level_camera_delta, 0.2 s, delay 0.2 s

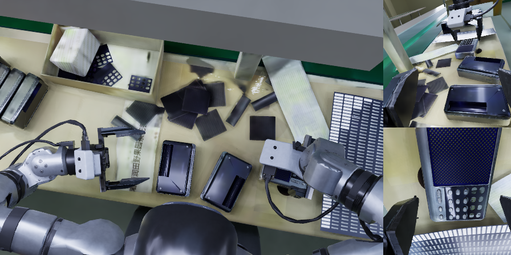R 214 884 73, 0 100 -3, 31 3 95, 79. L -91 801 94, 100 3 9, 8 22 -97, 79. Camera 935, 0 98 18, 100 0 0

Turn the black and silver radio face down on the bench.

R501522500500500500501 L512500501492501500501
